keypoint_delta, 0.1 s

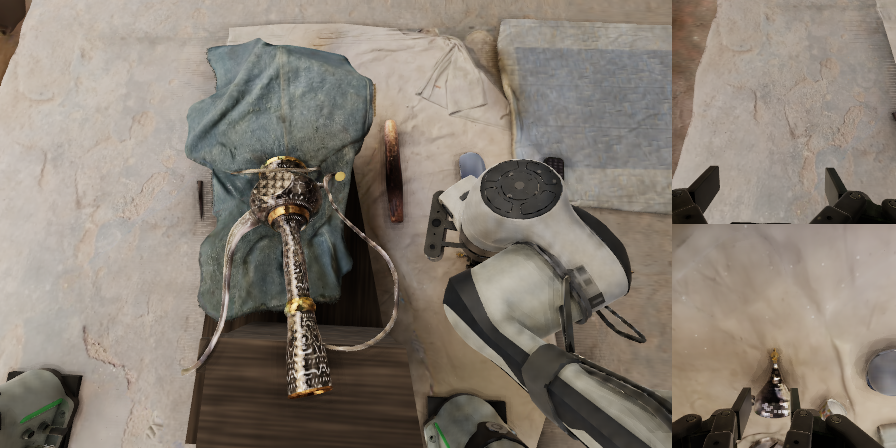R 280 603 64, 30 95 -6, 22 0 98, 36. L -721 303 82, 3 89 46, 100 -1 -4, 88. Camera 685, -2 98 20, 100 2 0

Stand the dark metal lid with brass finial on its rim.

R493536504510494489517494497
